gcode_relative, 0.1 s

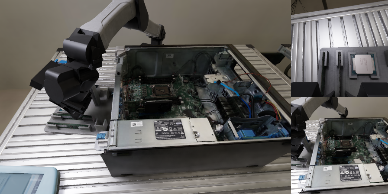R 555 -80 37, 24 -56 -79, -94 -33 -5, 19. Camera 747 245 451, -64 -26 -73, -39 92 2

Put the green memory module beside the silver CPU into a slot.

G91 G1 X0.7 Y0.3 Z0.4 A-0.1 B0.1 C0.4 S13.9
